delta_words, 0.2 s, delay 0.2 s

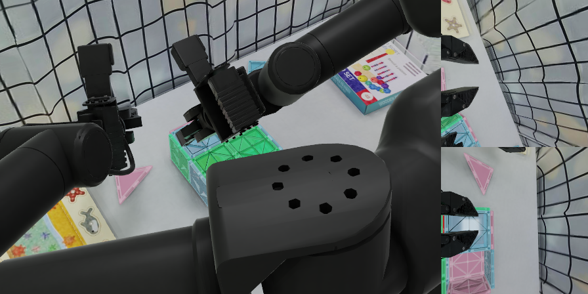R -48 777 676, -30 85 44, 84 1 55, 24. L -188 712 657, -12 64 76, 99 0 16, 40. Camera 872, 0 77 64, 100 0 0

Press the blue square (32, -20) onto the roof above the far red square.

R right 7 down 2 away 2 tipaway 0 open 1 L right 0 tipaway 0 close 1
